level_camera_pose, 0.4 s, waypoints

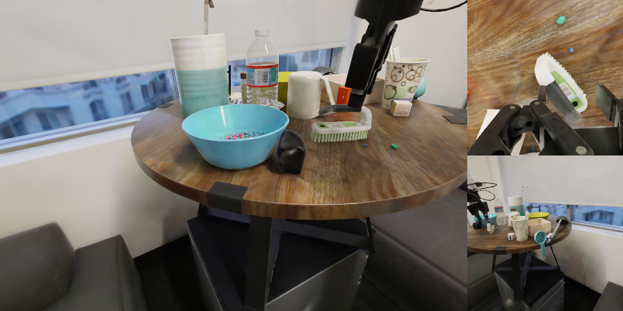R 206 103 383, 3 98 20, -61 17 -77, 53. Camera 193, -3 47 88, 100 6 0
R551526346503598520439517423053

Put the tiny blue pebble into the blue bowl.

R556527341502600502412503453027
